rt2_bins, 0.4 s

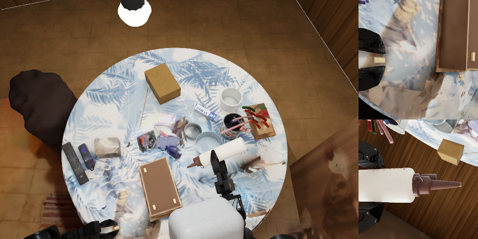R 414 -115 277, 98 18 10, -17 44 88, 53. L 169 333 12, 20 -63 -75, -95 -30 0, 22. Camera 72 58 1348, 42 -3 -91, -6 -100 0

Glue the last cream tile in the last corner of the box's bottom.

0 128 128 128 128 128 128 219 128 128 128 128 128 128 208
